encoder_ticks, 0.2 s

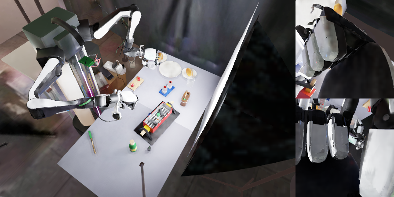R joints -10 -52 49 -135 23 57, 370 -77 151, -36 21 -91, -53 -85 2, 21, tips 33 93 71, 35 46 76, 22 74 4, 40 70 -7, 51 71 -24. L joints 87 -46 33 -75 -94 81, 299 387 64, 38 -29 -88, 85 48 22, 49, tips 34 -106 85, 35 -30 87, 20 -70 21, 33 -71 6, 48 -69 -7. Camera 799 -554 1161, -28 49 -83, 87 50 0
1938,1452,2600,509,2310,2694,21,33,93,71,35,46,76,22,74,4,40,70,-7,51,71,-24,3034,1519,2423,1198,982,2975,49,34,-106,85,35,-30,87,20,-70,21,33,-71,6,48,-69,-7

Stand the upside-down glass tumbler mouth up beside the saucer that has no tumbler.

1938,1452,2600,509,2310,2694,26,33,93,71,35,46,76,22,74,4,40,70,-7,51,71,-24,3066,1526,2430,1142,986,2857,0,34,-106,85,35,-30,87,20,-70,21,33,-71,6,48,-69,-7
